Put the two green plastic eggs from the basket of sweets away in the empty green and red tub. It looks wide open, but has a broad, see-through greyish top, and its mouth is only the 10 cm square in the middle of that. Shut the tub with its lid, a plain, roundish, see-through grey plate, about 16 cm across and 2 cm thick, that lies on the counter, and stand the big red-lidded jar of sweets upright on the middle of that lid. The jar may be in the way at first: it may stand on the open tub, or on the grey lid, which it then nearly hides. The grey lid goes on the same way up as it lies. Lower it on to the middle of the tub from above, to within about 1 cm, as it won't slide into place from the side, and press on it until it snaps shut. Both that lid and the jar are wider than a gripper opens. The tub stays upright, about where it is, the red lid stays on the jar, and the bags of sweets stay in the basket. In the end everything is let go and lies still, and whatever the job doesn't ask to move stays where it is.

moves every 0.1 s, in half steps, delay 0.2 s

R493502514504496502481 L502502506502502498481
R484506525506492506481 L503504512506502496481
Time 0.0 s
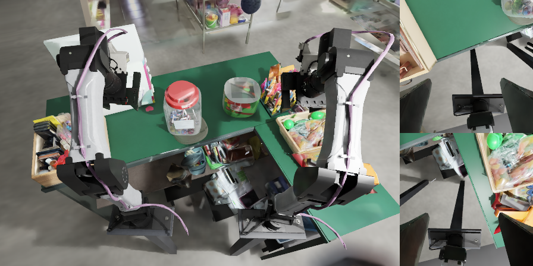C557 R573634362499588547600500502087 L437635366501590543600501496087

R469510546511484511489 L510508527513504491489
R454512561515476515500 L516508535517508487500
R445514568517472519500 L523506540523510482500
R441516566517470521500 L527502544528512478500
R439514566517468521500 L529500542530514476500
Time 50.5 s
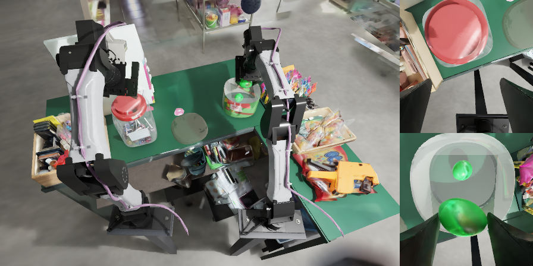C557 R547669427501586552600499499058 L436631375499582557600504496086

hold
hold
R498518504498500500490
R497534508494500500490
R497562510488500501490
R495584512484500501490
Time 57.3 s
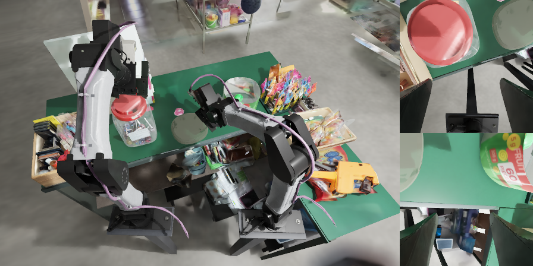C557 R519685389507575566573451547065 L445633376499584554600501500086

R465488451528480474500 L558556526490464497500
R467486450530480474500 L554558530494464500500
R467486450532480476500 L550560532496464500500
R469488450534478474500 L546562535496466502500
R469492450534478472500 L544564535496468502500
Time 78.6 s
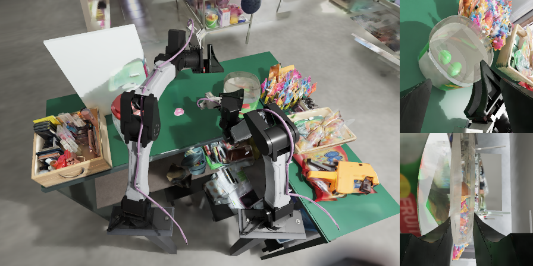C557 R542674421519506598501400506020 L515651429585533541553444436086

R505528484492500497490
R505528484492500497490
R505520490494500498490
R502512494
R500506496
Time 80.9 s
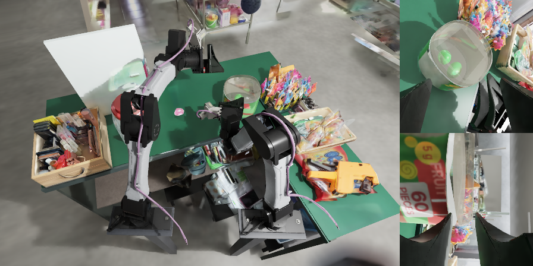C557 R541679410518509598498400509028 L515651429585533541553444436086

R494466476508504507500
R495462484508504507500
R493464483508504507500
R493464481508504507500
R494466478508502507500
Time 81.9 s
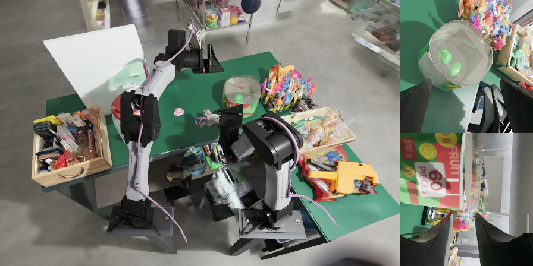C557 R540680403518512598496401512028 L515651429585533541553444436086

R494470494508502507500
R496476496506502504500
R500488498
R500494500
hold
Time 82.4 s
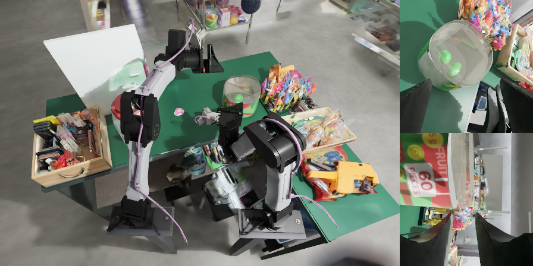C557 R540676402518509598499400509028 L515651429585533541553444436086

hold
hold
R502496500498502506472 L500500500500500500460
R506496500495504510472 L500500500500500500460
R512486501494510524488 L500500500500500500460
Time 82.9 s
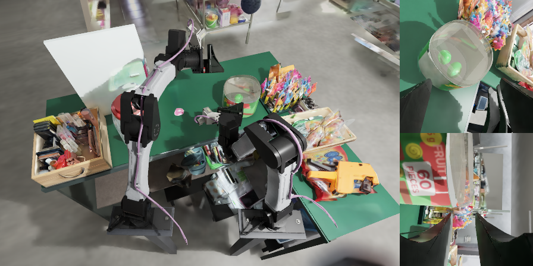C557 R540677402519510598499401510021 L515651429585533541553444436078

R518478503494516534500 L500500500500500500460
R519464509495520546500 L500500500500500500460
R521454513498522552500 L500500500500500500480
R525456516500526556500
R527460518500526556500
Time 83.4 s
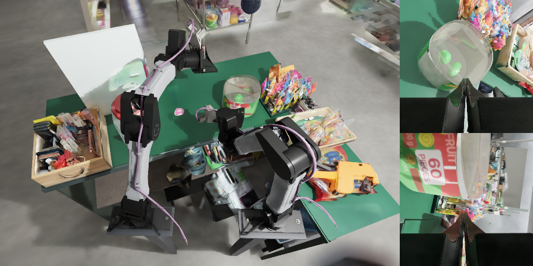C557 R542677400523526594510404525000 L515651429585533541553444436000

R523464522500526558500
R518464525498524558500
R514464529498522558500
R510464533500520558500
R508466535500520558500
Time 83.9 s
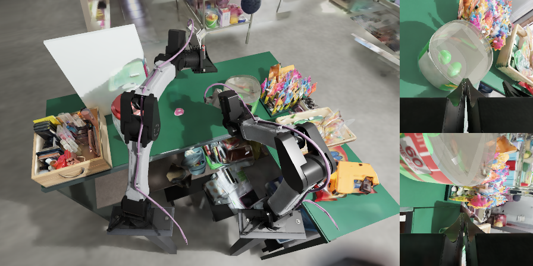C557 R548673400531544585540413530000 L515651429585533541553444436000

R506466536498518558500
R503470540496518558500
R501476544494518556500
R499486550492516554500
R496498554490516553500
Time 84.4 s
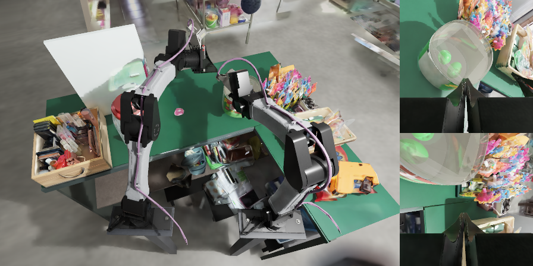C557 R552665403528558577569432526000 L515651429585533541553444436000

R494500558490514553500 L508506505498496500500
R492498564490514553500 L515510511498492502500
R491496568490514551500 L531524522492482503500
R489500569490514551500 L546538529490476505500
R489506567491512549500 L558538534488472505500
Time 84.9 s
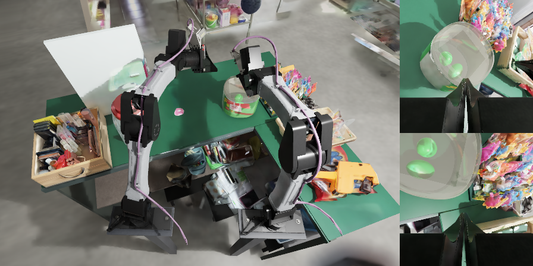C557 R554660410519570569588457520000 L515652430584534543555444438000

R489510565489512549500 L558532538490468505500
R492522562485512545500 L549526543492466505500
R492530562485512545500 L543526545492464505500
R492556552481510537500 L537534541491466507500
R493574544480508531500 L534542536489468509500
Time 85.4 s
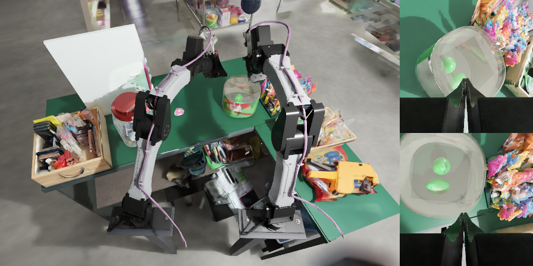C557 R554659420506578562598483512000 L527662435575541551565442451000

R494586530479504521500 L522544528491476509500
R496586522481502513500 L512540523493482508500
R501570516485500509500 L503524516498488506500
R503554514489500507500 L499510512500492504500
R505550510490500505500 L499510508500494504500
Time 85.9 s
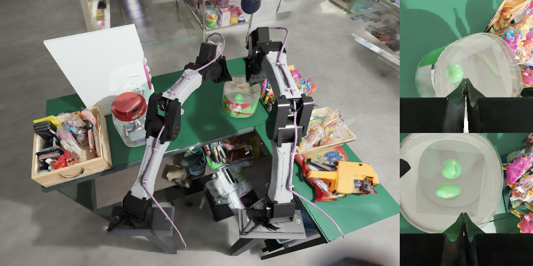C557 R552670425499585552600496508000 L533673439565550557574443465000

R507554509488500505500 L500520504498496506500
R508570505484500505500 L498542502493496508500
R508582501480500505500 L494560500489494511500
R508574501482500505500 L494562500489496511500
R508588497478500504500 L492576497487494513500
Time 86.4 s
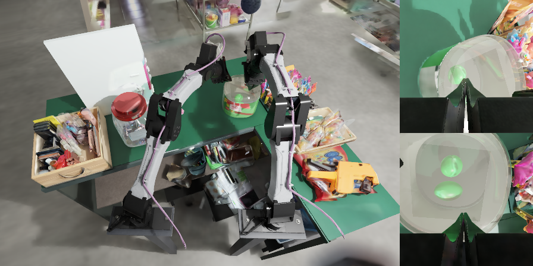C557 R552674425499588548600497508000 L533674440564551558575443467000

R506600494476500504500 L490588497485494515500
R509608493474500504500 L488598495485494517500
R509616489472500504500 L486604495483494517500
R507614488472500504500 L486606495483494519500
R507620486470500504500 L484610493483494519500
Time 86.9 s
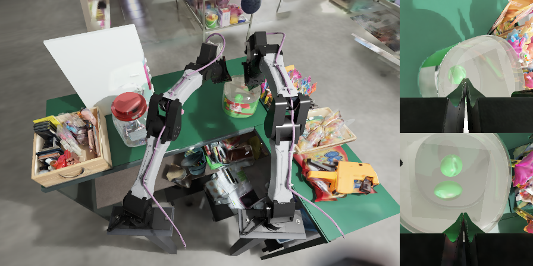C557 R552675425499588548600497508000 L533674440564551558575443467000

R507624484468500504500 L482616493481494519500
R507618482470500504500 L481620491481494521500
R507624480468500504500 L481624491479494521500
R507630478466500504500 L481630489478494523500
R507630478466500504500 L481632489478494523500
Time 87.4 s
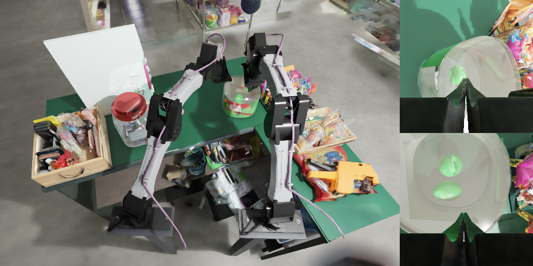C557 R552677425499589546600497508000 L533674440564551558575443467000

R507630478466500504500 L481630491478494523500
R507630478466500504500 L481630491478494523500
R507630478466498504500 L481628491481494521500
R507630478466498502500 L481628491481494521500
R507630478466498502500 L479632489478494523500
R507630478466498502500 L479632487478494523500
R507630478466498502500 L479632489478494523500
R507630478466498502500 L479632489478494523500
R505602484474498502500 L483602491483494517500
R503572488482500501500 L488572493487496513500
R500538494490500501500 L494538496494498506500
R500504500500500500500 L500502500500500500500
R500482500506490506500 L498478500512496507500
R500458500509482513500 L498454500521494511500
R496442502515472517500 L484434493533490516500
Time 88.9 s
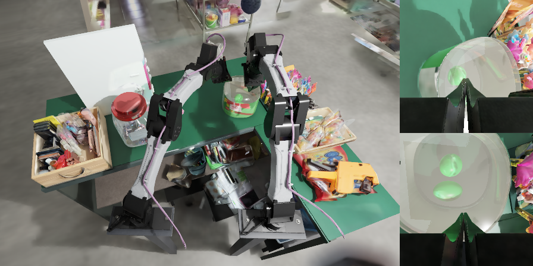C557 R552677425499589546600497507000 L533674440564551558575443467000

R494430506521466519500 L473414484541488521500
R494432506525464520500 L456402475543488521500
R490448505523464520500 L449394476541490519500
R488470499513468515500 L455404481533492514500
R488488499509472515500 L459422483529494512500
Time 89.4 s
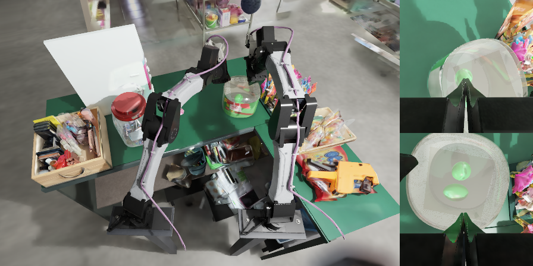C557 R551666426485582555598504520000 L530670438557546568581455463000

R490494501509476513500 L461440481523494510500
R494492502509480511500 L463450479519494509500
R496486500507482509500 L467444484519494509500
R498484502507484509500 L469438486520496507500
R502486502508488507500 L477440488518496505500
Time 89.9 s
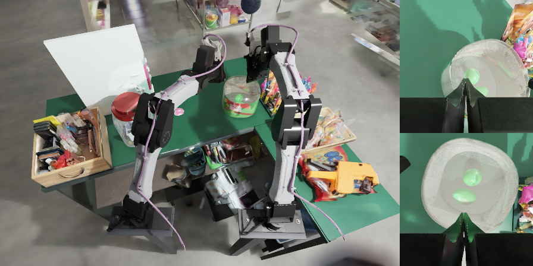C557 R548664426473578556594509532000 L525664435553541575584465460000

R504486502508488507500 L477442488516496503500
R504486502508490507500 L477444488516496503500
R502488502508488507500 L475444486516496503500
R502490502508490505500 L477444486516498503500
R504492500506490504500 L481446489514498503500
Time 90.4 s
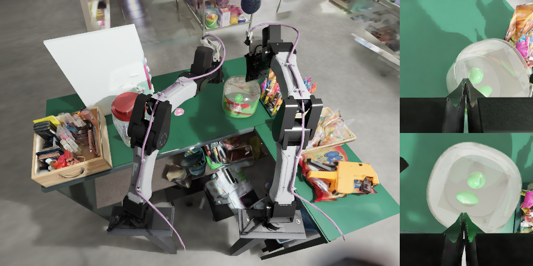C557 R547663426469576557593511536000 L523663434551538577586469459000

R506494500504492504500 L482448493512498503500
R508494501504494504500 L484452495512496503500
R508492501504494502500 L484452495512496501500
R506494500504496502500 L484452495510496501500
R502496500 L488456495510498501500
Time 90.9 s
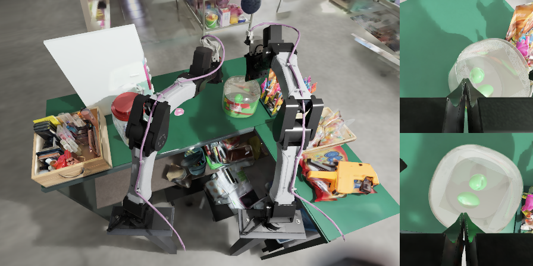C557 R546663426466575557591512539000 L522661433551537578586471458000

L492470497506498500500
L494492500
L496508502
L498510502
L498510500
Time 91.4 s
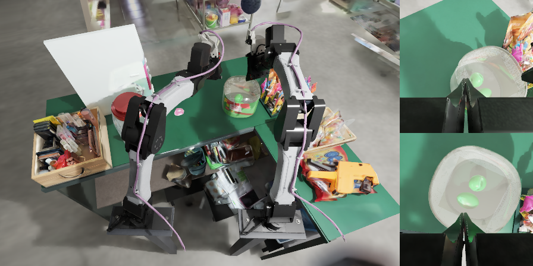C557 R547662426464574558591512541000 L520654432550533580586473458000

L498510500
L498510500
L500508500
L500508500
L500506500
L502506500
L502504502
L502504502
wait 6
R490500501502496502540 L491492489500500500540
R480500503504494502540 L480480477502500500540
R460498505506488506540 L465466457502498500540
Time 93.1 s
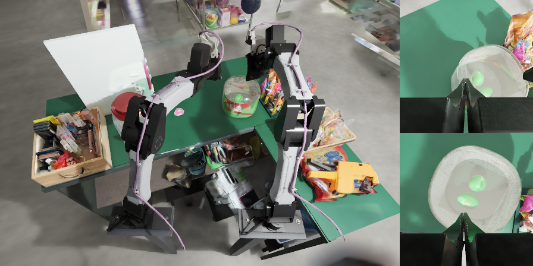C557 R547662426464573558591512541006 L520655432549533580587473458006

R442496504505482508529 L456438445506498498529
R426494503507476513523 L448414438512498497523
R412498502507472513509 L444412438512500495509
R408502502507470513500 L440430438510500497500
R410508500505470512500 L440448438508502499500
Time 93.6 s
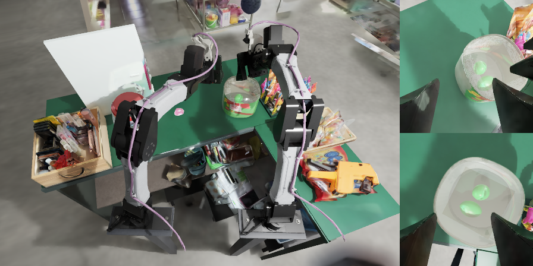C557 R542661429459569560588512546068 L513652424547535581588473460067

R412512500505470512500 L440460436506504500500
R412518502503470512500 L442462434506504500500
R410524498501468512500 L442462436508504501500
R410528496501468512500 L442464436508506501500
R410532496501468512500 L440470436508506501500
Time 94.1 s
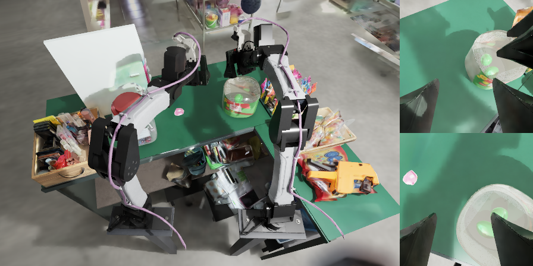C557 R529657430446560559580514559068 L498644414544532584589474463067

R410540492499468510500 L440476436506506500500
R410548490497468510500 L442480436506508500500
R410552490497468510500 L444482436508508501500
R411552488497468510500 L444484436508508503500
R413552486497468510500 L444488434506510502500
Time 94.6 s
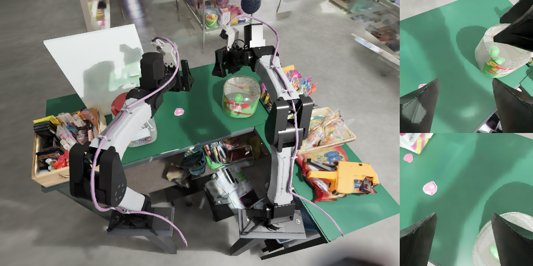C557 R515653430433551554568513572068 L483640404542530586590474465067

R413550482497468508500 L446490436508510503500
R413550478495466508500 L448492436508510503500
R413550476495466508500 L452496435508510503500
R413548478497466510500 L452496435508510503500
R413542476501466510500 L453496433510512503500
